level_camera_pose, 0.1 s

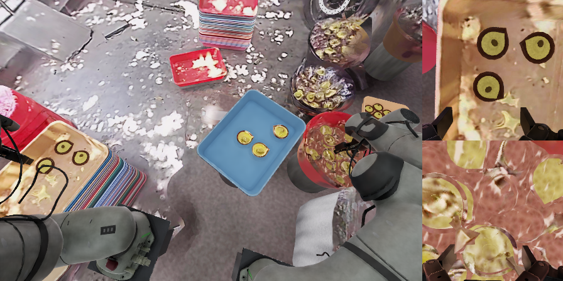R 663 941 331, -4 100 -2, 100 4 3, 88. L -684 686 222, 0 100 0, 92 0 -40, 88. Camera 1309, 0 92 39, 100 0 0
R666735333496600498600504503088 L329671306500600500592500460088

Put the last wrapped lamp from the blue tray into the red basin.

R666733333496600498600504503088
